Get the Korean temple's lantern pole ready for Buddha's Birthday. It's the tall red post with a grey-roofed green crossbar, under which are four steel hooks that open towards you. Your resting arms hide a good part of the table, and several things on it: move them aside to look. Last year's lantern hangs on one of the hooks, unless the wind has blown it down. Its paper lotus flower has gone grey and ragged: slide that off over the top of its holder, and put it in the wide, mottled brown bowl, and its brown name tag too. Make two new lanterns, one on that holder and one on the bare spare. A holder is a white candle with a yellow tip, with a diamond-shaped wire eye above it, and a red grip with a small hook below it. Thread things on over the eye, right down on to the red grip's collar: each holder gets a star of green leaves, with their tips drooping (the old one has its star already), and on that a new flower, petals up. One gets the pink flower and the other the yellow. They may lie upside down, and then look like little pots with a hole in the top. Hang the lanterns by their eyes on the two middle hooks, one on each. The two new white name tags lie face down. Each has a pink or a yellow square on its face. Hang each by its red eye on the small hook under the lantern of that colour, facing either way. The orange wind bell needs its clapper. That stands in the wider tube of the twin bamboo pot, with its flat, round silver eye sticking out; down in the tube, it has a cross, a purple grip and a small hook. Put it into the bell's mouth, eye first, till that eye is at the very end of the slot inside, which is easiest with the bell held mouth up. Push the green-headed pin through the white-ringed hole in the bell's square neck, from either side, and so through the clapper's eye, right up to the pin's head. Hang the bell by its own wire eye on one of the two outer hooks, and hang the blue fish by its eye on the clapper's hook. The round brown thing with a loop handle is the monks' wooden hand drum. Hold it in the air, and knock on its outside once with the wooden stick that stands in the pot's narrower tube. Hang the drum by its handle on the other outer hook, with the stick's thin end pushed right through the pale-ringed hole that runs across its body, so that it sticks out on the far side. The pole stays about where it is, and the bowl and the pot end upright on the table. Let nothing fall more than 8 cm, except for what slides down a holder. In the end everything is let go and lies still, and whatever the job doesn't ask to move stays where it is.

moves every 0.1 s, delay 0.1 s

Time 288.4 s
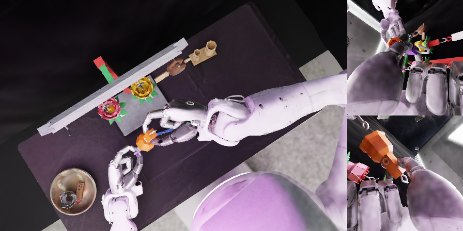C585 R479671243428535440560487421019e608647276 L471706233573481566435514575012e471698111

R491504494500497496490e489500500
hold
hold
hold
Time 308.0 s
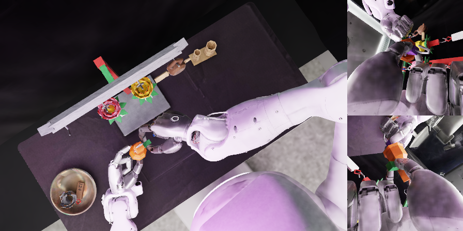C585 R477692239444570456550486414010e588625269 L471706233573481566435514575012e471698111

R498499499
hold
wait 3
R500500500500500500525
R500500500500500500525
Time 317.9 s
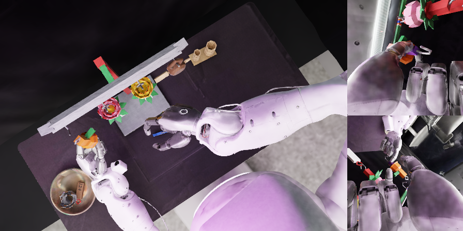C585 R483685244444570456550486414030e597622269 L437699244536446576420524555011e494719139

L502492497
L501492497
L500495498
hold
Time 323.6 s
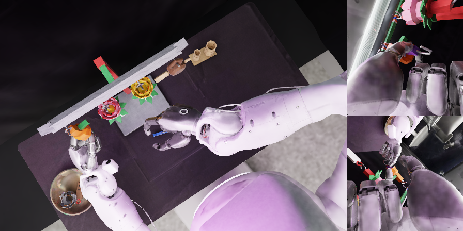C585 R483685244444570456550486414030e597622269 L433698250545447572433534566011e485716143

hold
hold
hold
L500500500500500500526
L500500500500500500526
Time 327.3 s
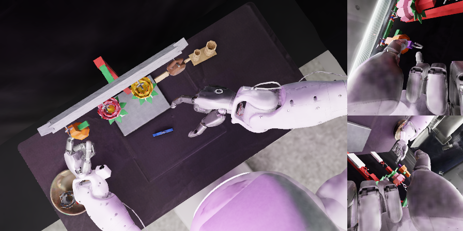C585 R509692259443570456550487415088e625628267 L427708244551453572433532567031e479713143

R509502505 L501505499499501503500
R504501502 L504507499498502505500
L507510499496503507500
L508510500496503508500
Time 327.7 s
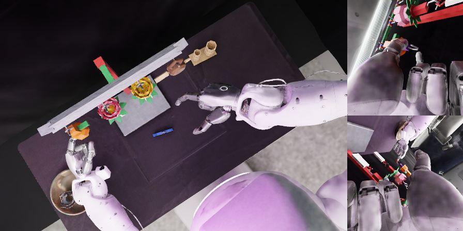C585 R511692260443570456550487415088e628629266 L429712244556460572433529568031e477712143

L507510500496503507500
L507509500496504508500
L509509500496504509500
L509509500496503508500e501500500
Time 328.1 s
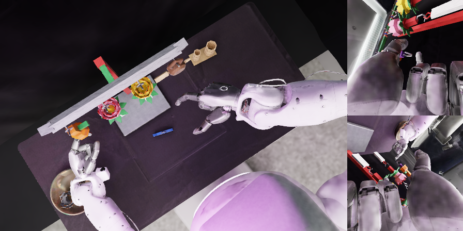C585 R511692260443570456550487415088e628629266 L433716244565472571434525570031e475711142

L508509500496502507500e502501501
L509508501496503508500
L510509501496503509500
L510508501496503509500
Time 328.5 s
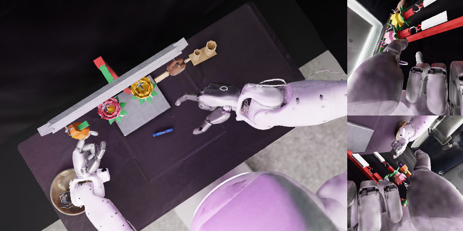C585 R511692260443570456551487415088e628629266 L437720244571485569434521572031e475710141

L507506501497502506500
L507506501497502506500
L510507501496503508500
L511507501496503509500
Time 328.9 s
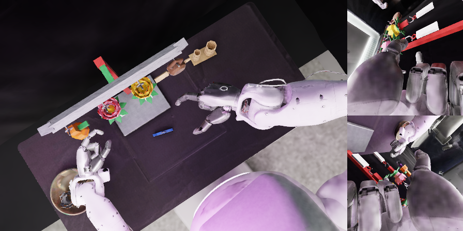C585 R511692260443570456551487415088e628629266 L441723245575497567435518574031e474709140

L509506501496502507500
L508506501496503507500
L510508501496503508500
L511507501497503508500
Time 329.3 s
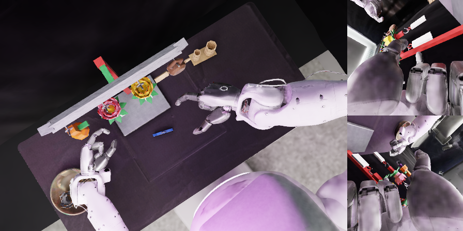C585 R511692260443570456551487415088e628629266 L445726245577510563436515576031e473709138

L509507500497503507500
L509506501497503507500
L511507501497503508500
L511508500496503508500
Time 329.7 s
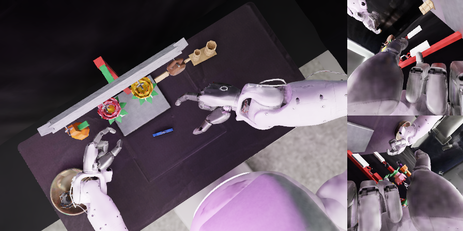C585 R511692260443570456551487415088e628629266 L450729245578522558439511578031e472708137

L510508500496503507500
L509508501497503507500
L510508501497504507500
L510507500497504508500
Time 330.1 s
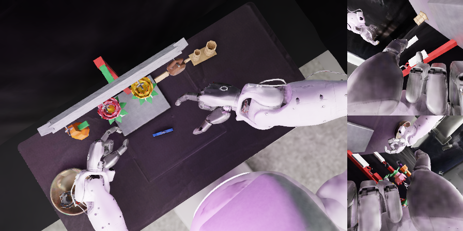C585 R511692260443570456551487415088e628629266 L454733245578534552442509581031e471707136

L510507500497503508500
L506505500498502504500
L506505500498502504500
L509507500498503507500
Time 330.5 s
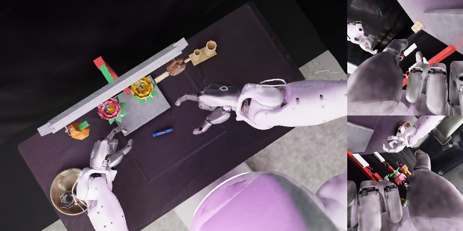C585 R511692260443570456551487415088e628629266 L458736245577542547445507583031e470706135

L510509500498504507500
L510509500497504507500
L506504501498502505500
L506505501499502505500
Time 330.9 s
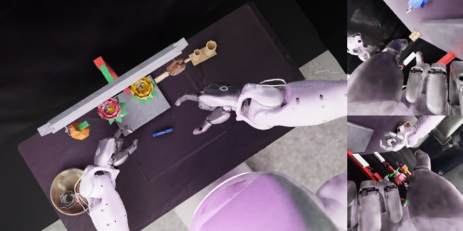C585 R511692260443570456551487415088e628629266 L461739245575551542449505586031e469706135

L509508500498503507500e493494498
L510508500498504507500e492493498
L509508500498504507500
L506505501498502505500
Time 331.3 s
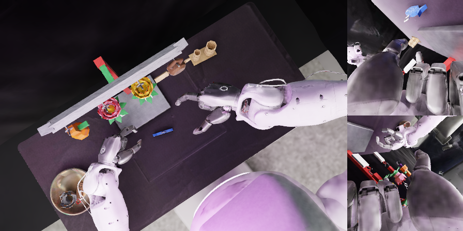C585 R511692260443570456551487415088e628629266 L466743245571561535454503589031e467704135

L506505501498502505500
L509508501498503507500
L510509501498504508500
L510508501498504507500
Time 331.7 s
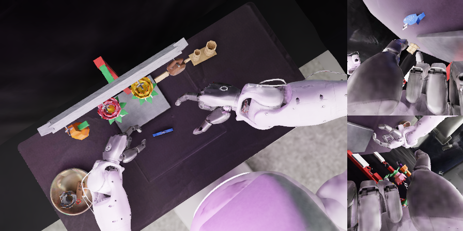C585 R511692260443570456551487415088e628629266 L469746245567568530458502591031e467704135

L506504501499502504500
L505504501499501504500e494495500
L506506501498502506500e494494500
L506505500499503506500
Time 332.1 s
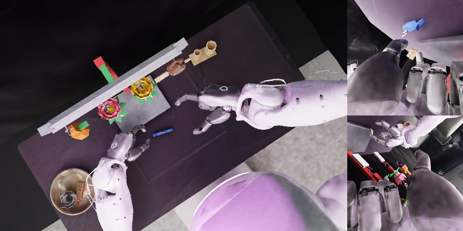C585 R511692260443570456551487415088e628629266 L472748246562574526461501592031e466703135

L507505500499502505500
L505504501499502505500
L505504501499502504500
L504503501499501503500
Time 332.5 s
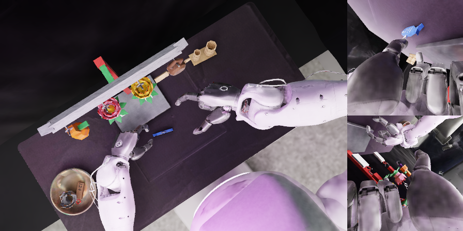C585 R511692260443570456551487415088e628629266 L475751246557579523464499593031e465702136

L504503501499501503500
L504503501499501503500
L504503500499501503500
L503503500499501503500
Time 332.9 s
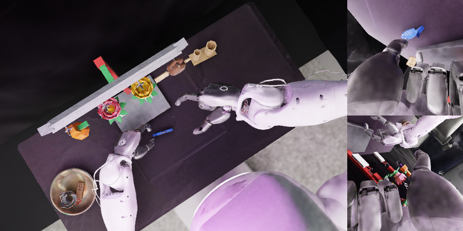C585 R511692260443570456551487415088e628629266 L476752246554581521465499594031e465702136

L502502501499501502500
L503502501500501502500
L503502500500501502500
L502502500499501502500
